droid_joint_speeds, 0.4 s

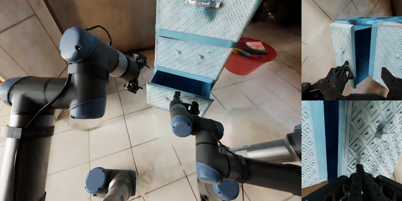R joints -9 -62 -122 -79 30 171, 410 -81 409, 87 -8 -49, -49 4 -87, 0. L joints -90 -61 -88 -86 67 -73, 349 89 611, 53 -40 -75, 70 -29 65, 87. Camera -58 47 973, 62 2 -79, 4 -100 0

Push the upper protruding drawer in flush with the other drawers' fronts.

[-0.26, -0.12, -0.04, 0.58, 0.06, -0.50, 1.00, 0.00, 0.00, 0.00, 0.00, 0.00, 0.00, 0.00]
